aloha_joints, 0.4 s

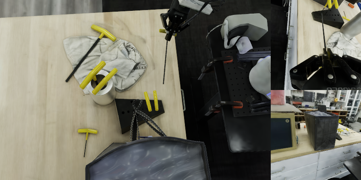R joints -9 16 -38 -137 64 110 -5, 408 -186 115, 40 67 -63, 90 -15 41, 6. Camera 600 324 1131, -3 -28 -96, -99 11 0
[-0.150, 0.273, -0.670, -2.390, 1.113, 1.919, -0.083, 0.07]

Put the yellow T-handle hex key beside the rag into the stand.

[-0.111, 0.070, -0.666, -2.418, 0.915, 1.948, -0.541, 0.00]
